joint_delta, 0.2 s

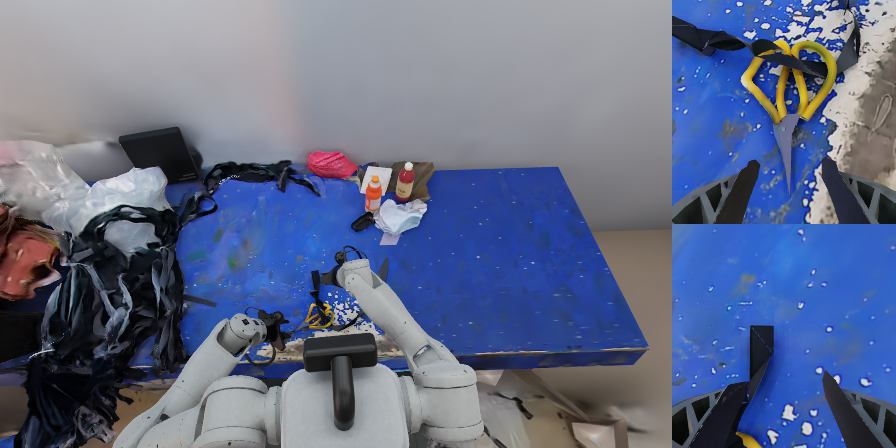R joints -69 -76 54 -93 70 58 -45, 493 -3 124, 48 29 -83, 25 -95 -19, 54. L joints 101 -36 -67 -111 -16 32 -31, 331 154 80, 33 -50 -80, -86 -52 -3, 45. Camera -104 8 1305, 57 -3 -82, -7 -100 -2

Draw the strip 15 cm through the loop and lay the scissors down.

R483606511373657515415501 L584558416446464495497501
